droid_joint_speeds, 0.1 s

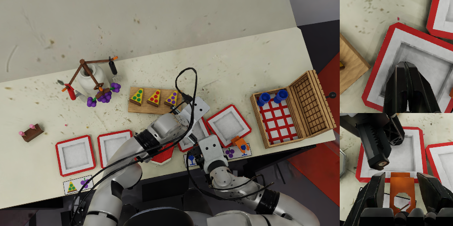R joints 5 -65 20 -51 67 27 -44, 221 -151 42, 76 12 -64, 19 -98 4, 38. L joints -82 -7 -51 44 -60 70 12, 292 -133 18, 24 -36 -90, -84 -54 -1, 0. Camera 68 -26 935, 28 -6 -96, -20 -98 0

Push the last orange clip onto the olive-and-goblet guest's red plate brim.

[-0.01, 0.04, 0.03, -0.01, -0.04, 0.00, -0.05, 0.53, -0.02, 0.05, 0.14, -0.16, -0.09, 0.12, 0.16, 1.00]
